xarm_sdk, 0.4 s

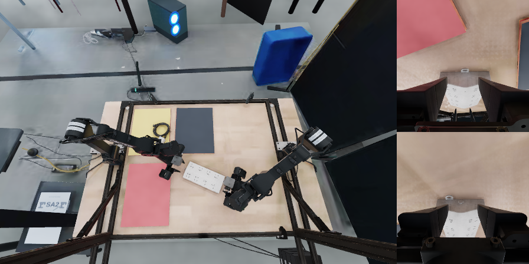R -157 -122 40, 18 44 -88, -92 40 2, 46. L -51 111 38, -23 -52 -82, 91 -42 1, 45. Camera -263 20 929, 42 -1 -91, -2 -100 0
right.set_servo_cartesian([-156.8, -122.4, 40.3, 179.0, 28.3, -114.0])
right.set_gripper_position(487)
left.set_servo_cartesian([-51.0, 111.2, 37.6, 179.1, 34.8, 65.0])
left.set_gripper_position(483)

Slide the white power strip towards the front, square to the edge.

right.set_servo_cartesian([-147.3, -113.9, 21.4, 179.5, 28.0, -114.3])
right.set_gripper_position(483)
left.set_servo_cartesian([-51.2, 96.4, 20.8, 179.4, 35.0, 64.8])
left.set_gripper_position(479)
